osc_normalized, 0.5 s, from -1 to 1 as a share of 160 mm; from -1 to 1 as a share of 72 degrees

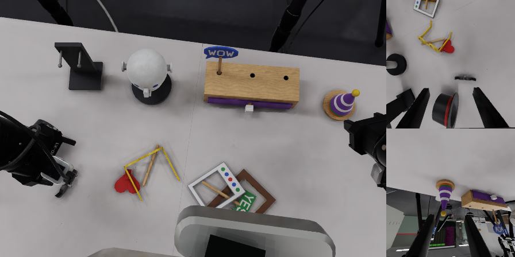R 388 -315 144, 56 21 -80, -36 93 0, 53. L 225 309 127, -1 -39 -92, -93 34 -13, 81. Camera 129 11 934, 24 3 -97, 13 -99 0

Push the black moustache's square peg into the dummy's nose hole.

[0.000, 0.000, 0.000, 0.000, 0.000, 0.000, -0.23, -0.172, 0.090, -0.305, 0.082, 0.067, -0.166, -1.00]
